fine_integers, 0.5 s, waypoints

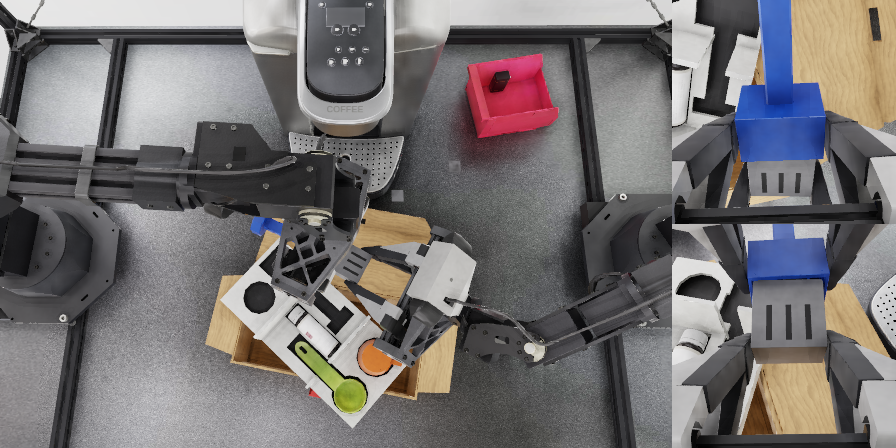R -49 -16 203, 42 79 -44, 88 -47 1, 37. L -26 27 212, 0 1 -100, 90 -43 0, 44. Camera -165 1 815, 27 2 -96, 1 -100 -2
-4863,-1555,20255,-19562,-11821,-12271,3743,-2634,2729,21171,-26490,-16756,-59,4406

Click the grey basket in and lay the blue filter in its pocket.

-4089,-882,20427,-19850,-12649,-11146,2628,-2601,2731,21170,-26497,-16759,-80,3168
